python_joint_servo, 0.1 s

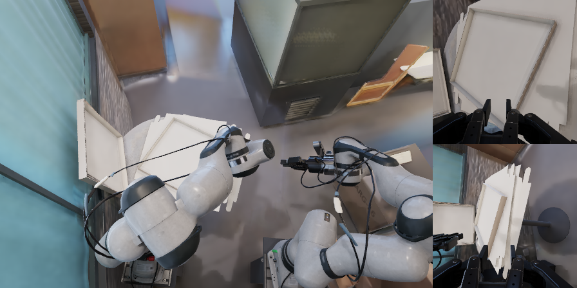R joints 73 -34 -102 -152 37 133 -57, 395 -272 162, 18 86 -48, 8 -50 -86, 38. L joints 52 -20 -101 -134 11 121 -52, 356 47 191, 18 52 -84, 0 -85 -53, 28. Camera -130 33 1286, 47 2 -88, 8 -100 2
right.servo_j([1.275, -0.586, -1.783, -2.648, 0.639, 2.330, -0.996])
right.gripper.move(0.038)
left.servo_j([0.901, -0.348, -1.755, -2.341, 0.188, 2.111, -0.900])
left.gripper.move(0.028)

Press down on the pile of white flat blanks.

right.servo_j([1.464, -0.733, -2.005, -2.584, 0.596, 2.336, -1.021])
left.servo_j([1.126, -0.497, -2.000, -2.234, 0.070, 2.085, -0.844])
